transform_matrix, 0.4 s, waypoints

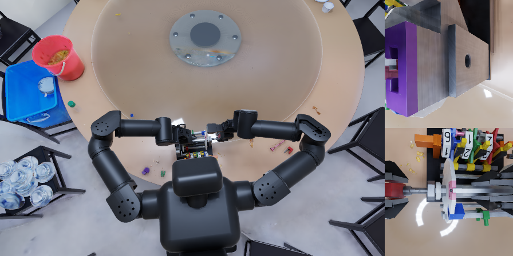R 321 -163 167, -1 27 -96, 100 1 0, 24. L 320 -16 143, 0 -49 -87, 100 1 0, 20. Camera 10 4 1258, 33 -1 -94, -9 -100 -2
right matrix: -0.009 1.000 -0.005 0.321 0.964 0.010 0.267 -0.163 0.267 -0.002 -0.964 0.167; gripper: 0.024
left matrix: -0.008 1.000 0.002 0.320 0.870 0.008 -0.492 -0.016 -0.492 -0.002 -0.870 0.143; gripper: 0.020

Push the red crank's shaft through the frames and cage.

right matrix: -0.008 1.000 -0.004 0.321 0.963 0.009 0.268 -0.157 0.268 -0.002 -0.963 0.167; gripper: 0.000
left matrix: -0.008 1.000 0.002 0.320 0.870 0.008 -0.493 -0.016 -0.493 -0.002 -0.870 0.143; gripper: 0.000
